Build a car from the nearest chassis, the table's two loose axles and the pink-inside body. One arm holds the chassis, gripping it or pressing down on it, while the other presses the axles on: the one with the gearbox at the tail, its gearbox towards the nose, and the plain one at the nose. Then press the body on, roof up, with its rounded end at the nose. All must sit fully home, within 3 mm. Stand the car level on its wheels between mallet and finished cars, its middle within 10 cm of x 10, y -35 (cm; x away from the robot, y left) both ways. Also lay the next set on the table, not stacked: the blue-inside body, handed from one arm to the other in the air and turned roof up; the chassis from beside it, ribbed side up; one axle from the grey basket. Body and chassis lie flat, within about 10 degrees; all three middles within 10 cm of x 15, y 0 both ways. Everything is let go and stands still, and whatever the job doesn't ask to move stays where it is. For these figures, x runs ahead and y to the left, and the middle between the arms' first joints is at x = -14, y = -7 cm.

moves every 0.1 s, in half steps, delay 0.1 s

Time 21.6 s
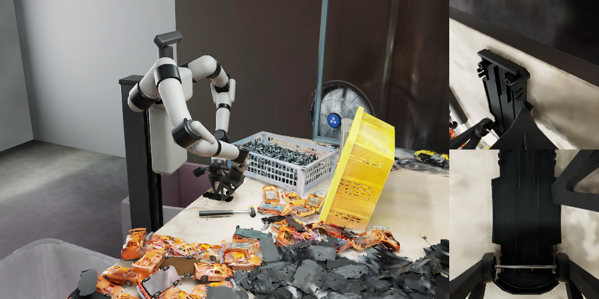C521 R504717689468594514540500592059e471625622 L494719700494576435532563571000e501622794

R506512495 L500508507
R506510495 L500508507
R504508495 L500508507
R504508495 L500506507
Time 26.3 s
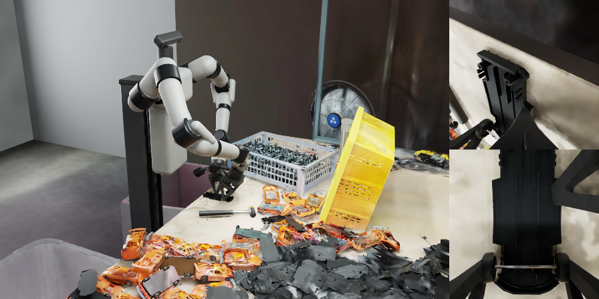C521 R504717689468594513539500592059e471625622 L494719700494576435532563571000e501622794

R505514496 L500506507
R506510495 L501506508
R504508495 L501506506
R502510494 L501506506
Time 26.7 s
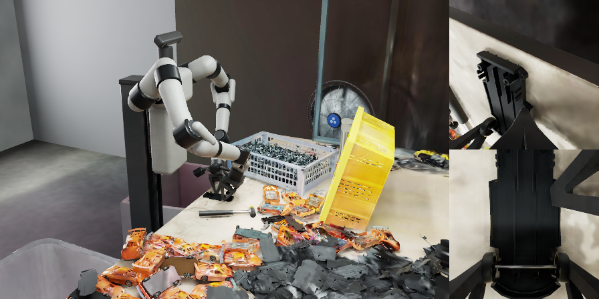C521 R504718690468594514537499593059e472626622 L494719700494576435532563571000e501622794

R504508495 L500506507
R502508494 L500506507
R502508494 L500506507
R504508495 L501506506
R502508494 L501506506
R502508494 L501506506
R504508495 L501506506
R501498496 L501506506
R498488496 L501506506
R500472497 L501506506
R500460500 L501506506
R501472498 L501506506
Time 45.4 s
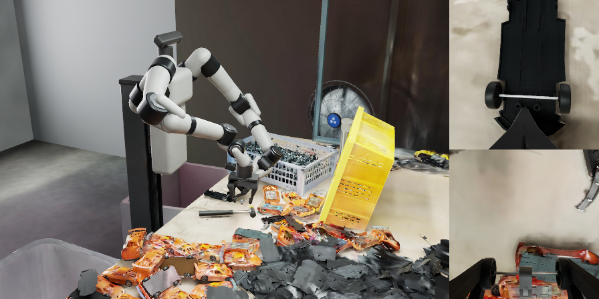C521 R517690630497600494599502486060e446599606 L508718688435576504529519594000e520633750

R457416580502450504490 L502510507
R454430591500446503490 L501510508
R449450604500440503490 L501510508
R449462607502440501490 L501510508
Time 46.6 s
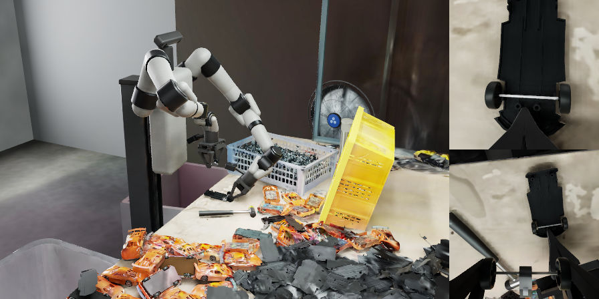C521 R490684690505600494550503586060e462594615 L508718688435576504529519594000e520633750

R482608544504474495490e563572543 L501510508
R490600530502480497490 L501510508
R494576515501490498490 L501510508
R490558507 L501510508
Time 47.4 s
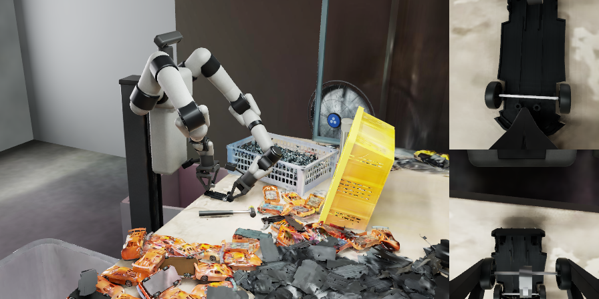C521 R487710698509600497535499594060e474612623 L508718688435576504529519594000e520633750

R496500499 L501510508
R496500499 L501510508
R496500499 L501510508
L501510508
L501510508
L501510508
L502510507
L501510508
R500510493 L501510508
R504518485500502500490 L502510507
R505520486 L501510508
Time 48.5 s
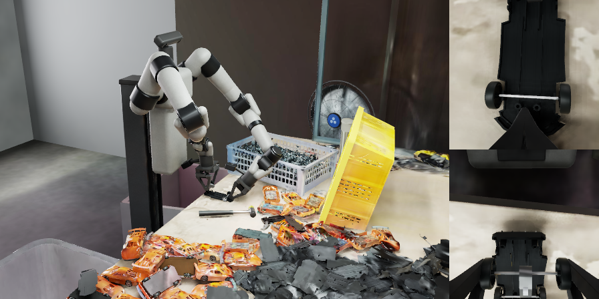C521 R487711697509600497534500594060e474613623 L508718688435576504529519594000e520633750

R503518492 L501510508
R502510501e491514496 L501510508
R502506501e491510496 L501510508
L501510508
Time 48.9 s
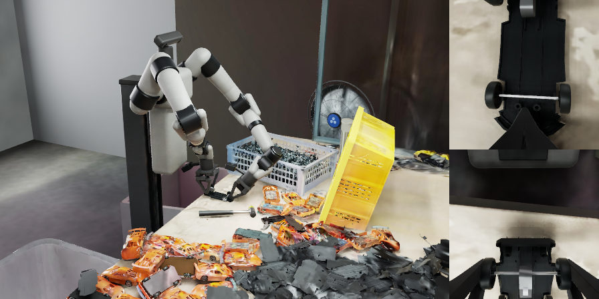C521 R486713696509600497535500594060e473614622 L508718688435576504529519594000e520633750

R504500498 L501510508
R505500496 L501510508
R505500496 L501510508
R504500498 L501510508
L501510508
L501510508
R504502498 L501510508
R506504495 L501510508
R505504496 L501510508
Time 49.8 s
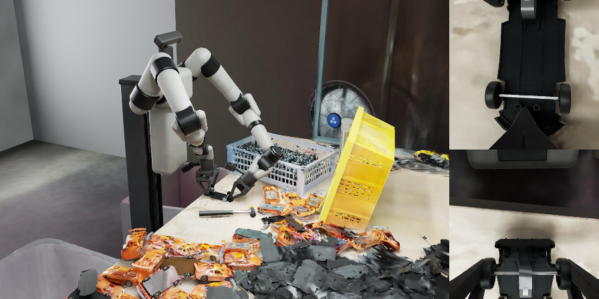C521 R487714696509600497535500594060e472615622 L508718688435576504529519594000e520633750

L501510508
L501510508
L501510508
L501510508
L501510508
L501510508
L501510508
R499504502 L501510508
R499510504500502500490 L501510508
R500512503 L501510508
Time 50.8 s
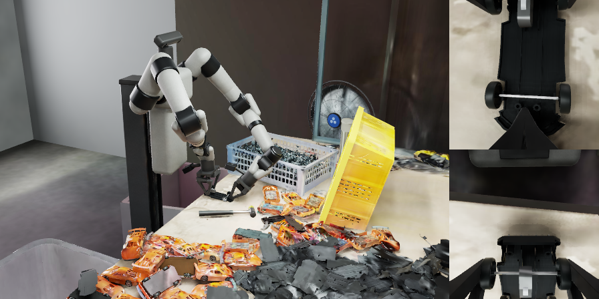C521 R488715695509600496535501594060e472615622 L508718688435576504529519594000e520633750

R498512506 L501510508
R499512504 L501510508
R499514504e490520497 L501510508
R499512504e488520496 L501510508
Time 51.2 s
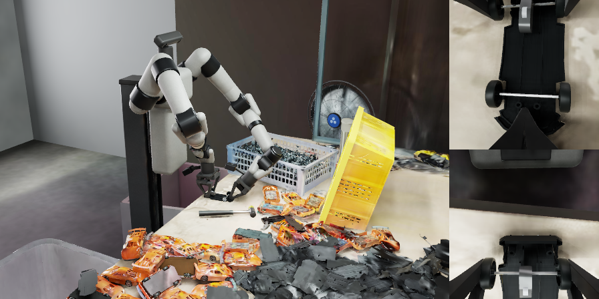C521 R488717695508600496536501593060e472617622 L508718688435576505529519594000e520634750

R493516502 L502510507
R494510498 L502510507
R497508498 L501510508
R495508496 L501510508
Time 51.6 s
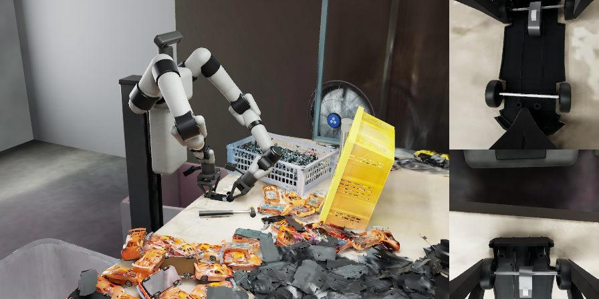C521 R488718697509600497536499593060e471619622 L508718688435576505529519594000e520634750

R495508496 L501510508
R497508498 L501510508
R497508498 L501510508
R495508496 L501510508
R495508496 L501510508
R495508496 L501510508
R495508496 L501510508
R498500496 L501510508
R498492499500500500490 L501510508
R496480499 L501510508
R493472500 L501510508
R496480499 L501510508
R497494498 L501510508
R495500496e489506494 L501510508
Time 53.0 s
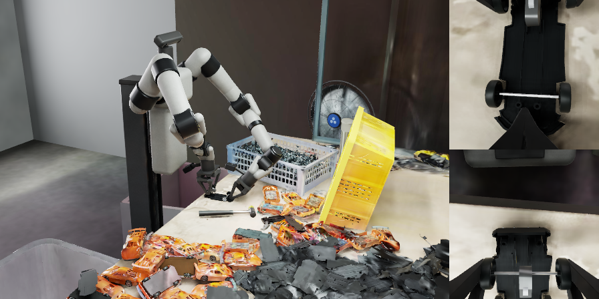C521 R488714697510599498536498593060e470617621 L508718688435576505529519594000e520634750

R496500499e491506496 L501510508
R496498502 L501510508
R496496505 L501510508
R496498502 L501510508
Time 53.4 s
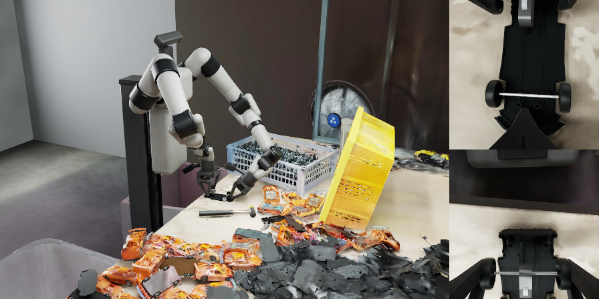C521 R488715696509600497536499593060e469618621 L508718688435576505529519594000e520634750

L501510508
L501510508
L501510508
R498504503 L501510508
R496510505 L501510508
R496514502 L501510508
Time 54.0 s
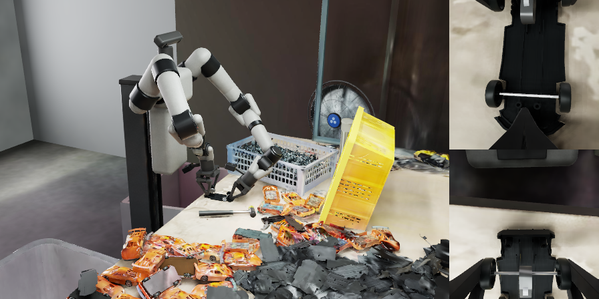C521 R487715696509600498536499593060e469618621 L508718688435576505529519594000e520634750

R498514499 L501510508
R500510497 L501510508
R501506498 L501510508
R501504498 L501510508
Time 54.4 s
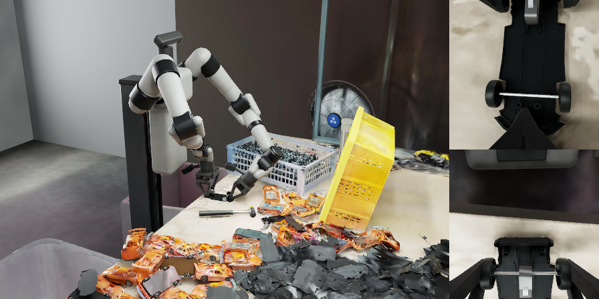C521 R487716697509600497536499593060e470619621 L508718688435576505529519594000e520634750

R501504498 L501510508
L501510508
L501510508
L501510508
L501510508
L501510508
L501510508
R500504500 L501510508
R500508497 L501510508
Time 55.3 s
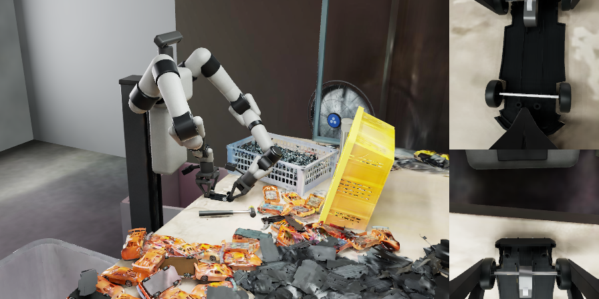C521 R487717696509600497536500593060e470620621 L508718688435576505529519594000e520634750

R498510499 L501510508
R500508500 L501510508
R500508503 L501510508
R497510500 L501510508
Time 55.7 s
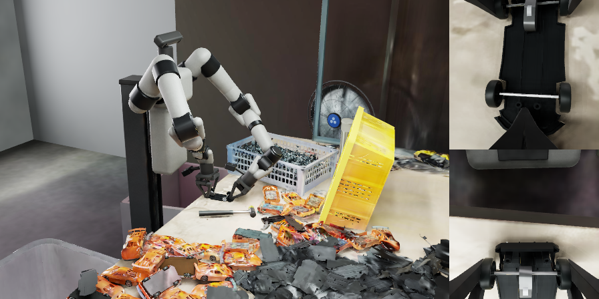C521 R487718696509600497536500593060e470621622 L508718688435576505529519594000e520634750

R496508499 L501510508
R496506499e491508496 L501510508
R496504499e491508496 L501510508
R494504501 L501510508
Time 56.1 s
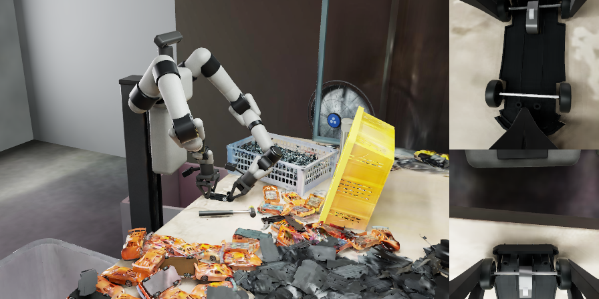C521 R487719696510599496536500593060e470621622 L508718688435576505529519594000e520634750

R494504501 L501510508
R494504501 L501510508
R496504502 L501510508
R494504501 L501510508
R494504501 L501510508
R497504500 L501510508
R497504500 L504502508
R494504501 L504494508
R494504501 L515478504
R497504500 L523466502
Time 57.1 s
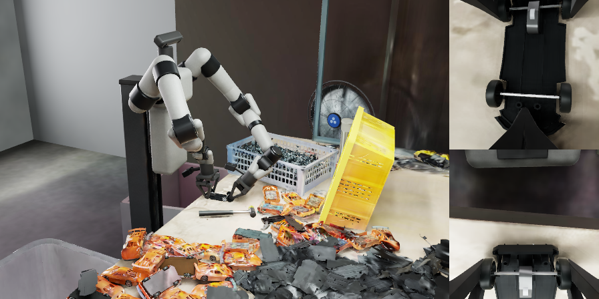C521 R487719696510599496536500593060e469622622 L508718688435576505529518594000e520633750

R497504500502502501522 L539450502506490495540
R494504501502502501522 L540442503508480493540
R497502500502500501515 L544450511515460486540
L549460515522442481540
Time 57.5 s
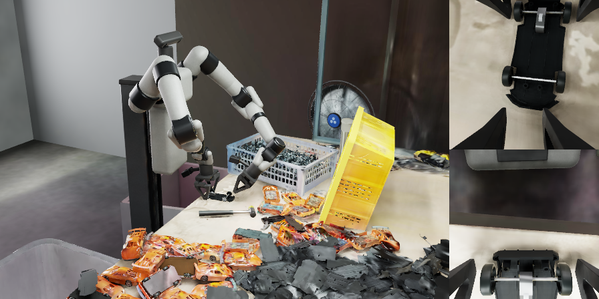C521 R486719697509600497536500593079e469622621 L514709687437578501519513597035e522625754

R501480498 L552468517524434481534
R500462497 L556470515523434480520
R502450497506504502507 L555474514523436480506
R504450495510506503507e472466471 L553478513522436481500
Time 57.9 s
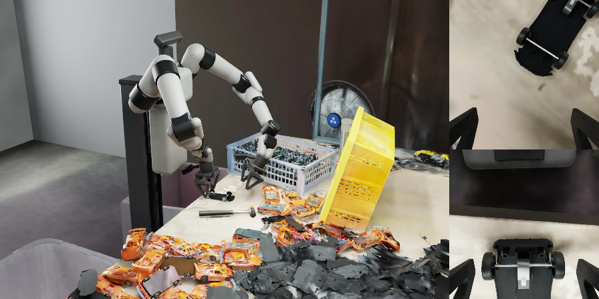C521 R486715697509600499536498593081e467619620 L524703688451586489474497597075e523612765

R520446480529514504500 L556482512522436481500
R532442471546520509500 L553484513522436481500
R550440447552528511500 L552486511523436480500
R557436445557530511500 L550488510523438480500
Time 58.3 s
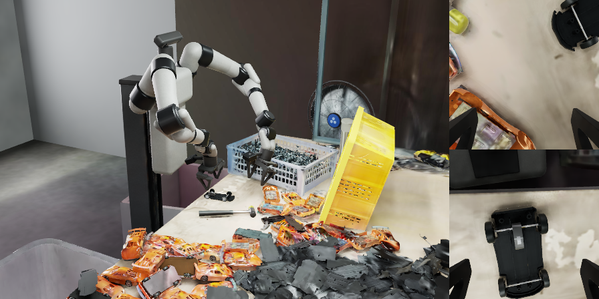C521 R491704694505597523546477586086e458610612 L535700690469594485432489573075e522606769

R556438442559530512500 L547492508522438481500
R557444438559530515500 L543494500519438482500
R559442445560530513500 L542496491517440480500
R556446452562530514500 L532510497519442484500
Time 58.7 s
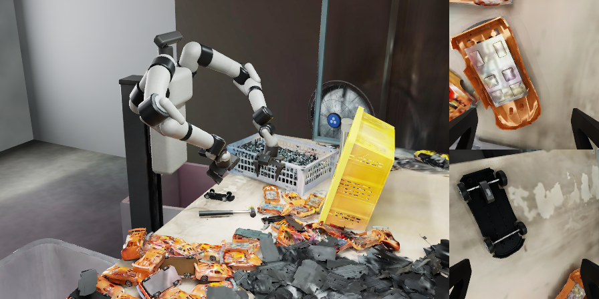C521 R504690683506579561563450559086e447602607 L547699693490599492405493532075e523606765

R557446455563528513500 L514522498516456489500
R559446455563528513500 L507524498512470491500
R559448459563528513500 L497514498505486496500
R561446466564528511500 L498504496
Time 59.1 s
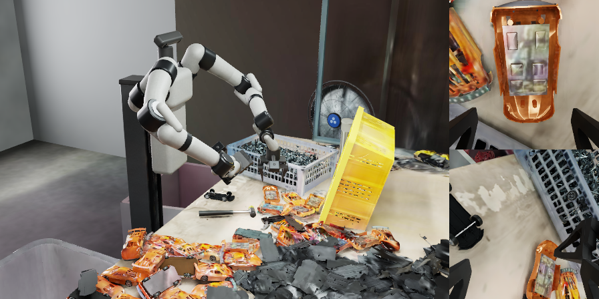C521 R516679673515546587577439519086e447607606 L551702693499600500400499504075e524615759

R554454471560526510500
R547460478557522511500
R533474493544516508500
R524484501532512507500
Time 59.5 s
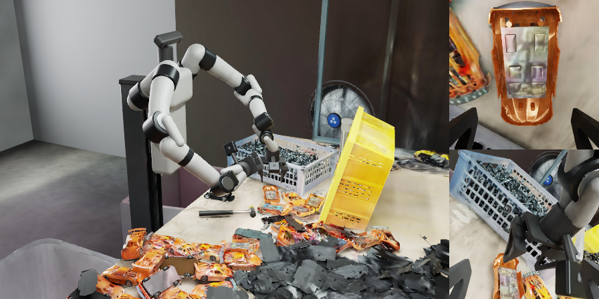C521 R527669666531509595581445479086e450617608 L551702693499600500400499503075e524616759

R511490506518506503500
R502498504e493512500
Re493508500
hold
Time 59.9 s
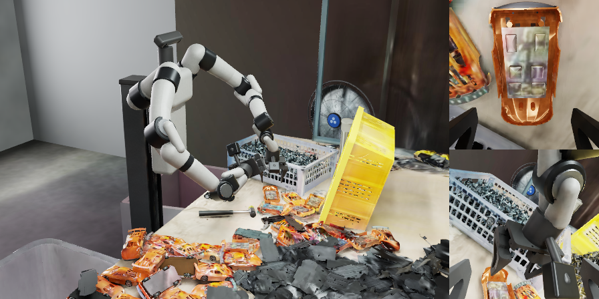C521 R530668666535499593581450469086e451621609 L551702693500600500400499503075e524616759

R496502502
hold
hold
hold
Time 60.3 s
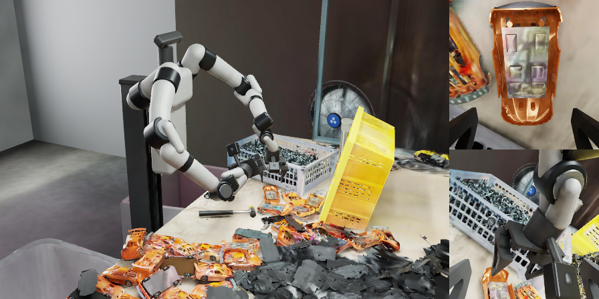C521 R529668666535499594581450469086e450621609 L551702693500600500400500503075e524616759

hold
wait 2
L496516505500498500494
L497532508500496500494
L493542512
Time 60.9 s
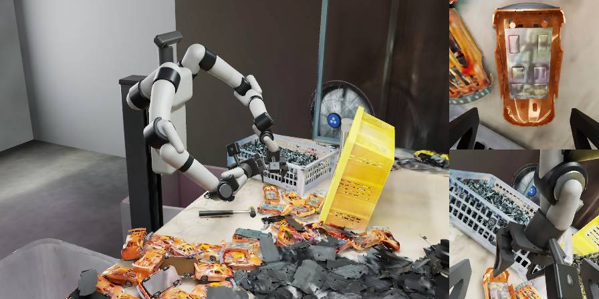C521 R529668667535499594581450469086e450621609 L551703693500600500400500502071e524617759

L493544512500496503500
L499524504
L503510500
L505502496
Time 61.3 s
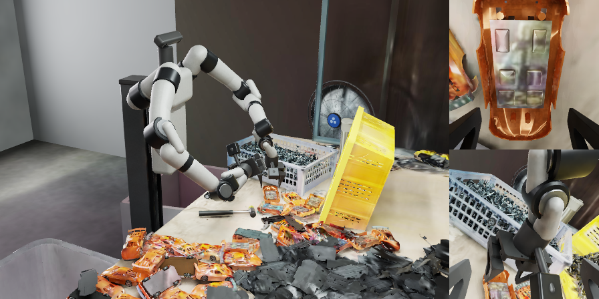C521 R529668667535499594581450469086e450621609 L549709695498600501400498499069e523621759

L504502498
L506502499
L506502499
hold
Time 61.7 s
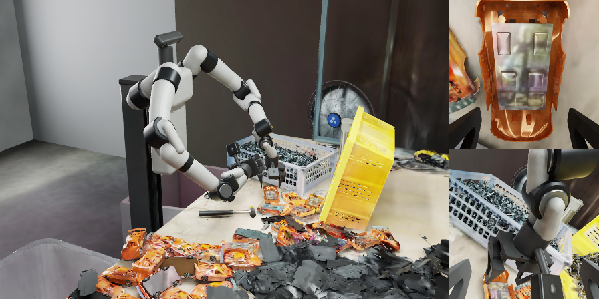C521 R529668667535499594581450469086e450621609 L550709694499600500400499499069e523621759

hold
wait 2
L499510502
L499520502
L497526500
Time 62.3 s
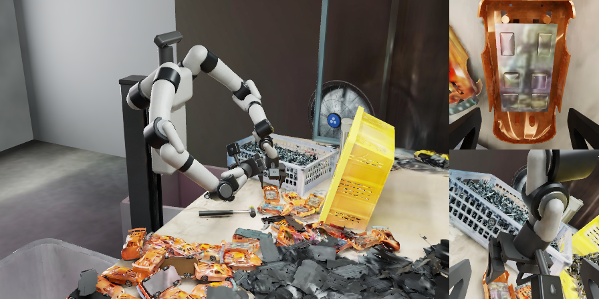C521 R529668667535499594581450469086e450621609 L550711695499600500400499499069e523622759

L497526498500502500500
L497524498
L494524498
L494516498
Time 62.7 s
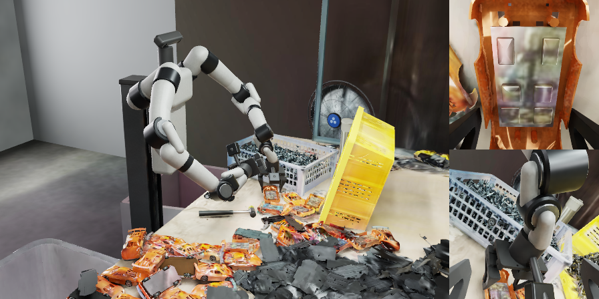C521 R529668667535499594581450469086e450621609 L550715695499600500400499499069e522625758

L496508499
L498502499501502498476
L498500499501502498476
L497500500501502498486
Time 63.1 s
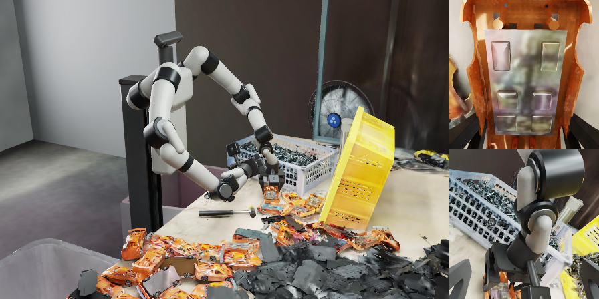C521 R529668667535499594581450469086e450621609 L550717694499600500400499499059e522626758

L497502500500502500486
L496502502500502500486
hold
hold
hold
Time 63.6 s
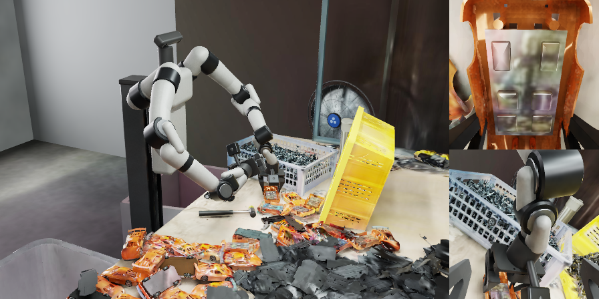C521 R529668667535499594581450469086e450621609 L550717694500600500400500500059e522626758

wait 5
R502498504 L498492506
R504498505498498499500 L498482513
R502498504 L504458515
L509440512
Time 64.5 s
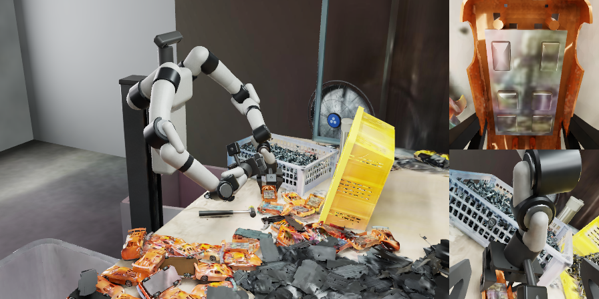C521 R529668667535499594581450470086e450621609 L548715695499600499400499502059e522624760

L510426503489504494490
L508424499476510492490
L506428499459516491490
L510430497447520487490
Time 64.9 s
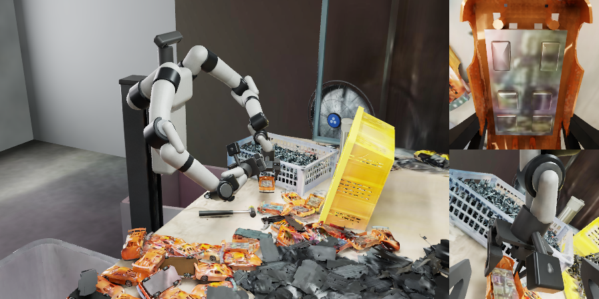C521 R529668667534499594581450470086e450621609 L546702693500599486401501510059e521618769

L502436497441524485490
L492450501444524488490
L494452498444524488490
L499448492441524485490
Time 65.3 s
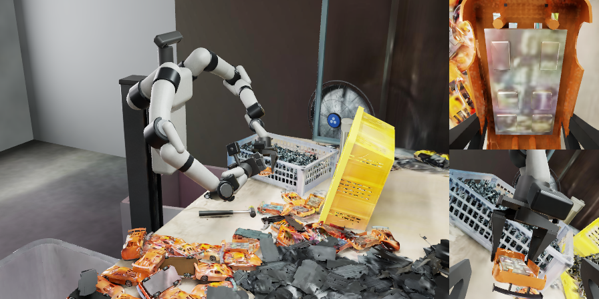C521 R529668667534499594581450470086e450621609 L543689688499584445405516526059e512611787

L492452487442524487490
L489460484444524488490
L491466478445524486490
L490468473447522487490
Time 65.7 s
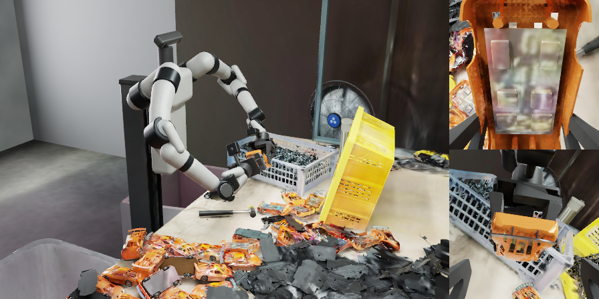C521 R529668667534499594581450470086e450621609 L538678684491553416413537533059e507612794

L492480471460516493490
L494486465470512493490
L503492480485504494490
L510494493
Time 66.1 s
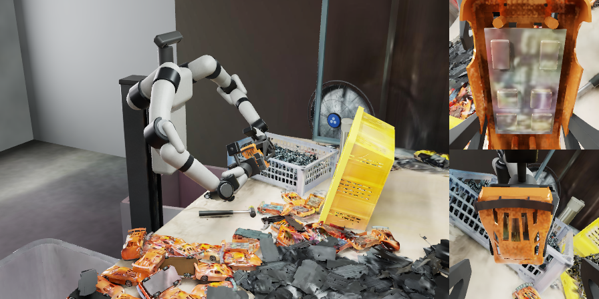C521 R529668667534499594581450470086e450621609 L535675679482531406419549532059e507622792

L513496500
L513496500
L513496500
L513496500
L510496500
L506498499
